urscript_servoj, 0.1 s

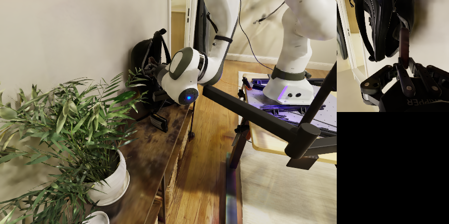R joints 18 38 21 -114 -98 83 152, 608 129 342, 62 -78 -6, 78 62 1, 21. Camera 340 848 656, 20 -76 -62, -97 -26 0
servoj([0.3139, 0.6607, 0.3656, -1.9926, -1.7132, 1.4545, 2.6445])
rq_move(194)

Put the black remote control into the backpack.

servoj([0.3197, 0.6579, 0.3614, -1.9938, -1.7055, 1.4466, 2.6251])
rq_move(255)
